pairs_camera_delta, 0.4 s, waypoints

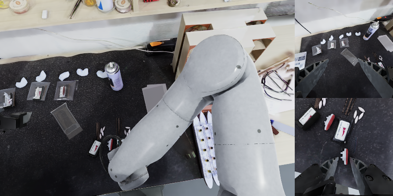R -65 241 718, -6 30 95, 91 -38 17, 30. L -382 47 567, 4 -15 99, 99 11 -2, 83. Camera 769, 0 -43 -90

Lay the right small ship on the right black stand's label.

R: position x=+0 y=+0 z=+1 rotation rx=+0.0 ry=+0.2 rz=+0.1 grip=-22
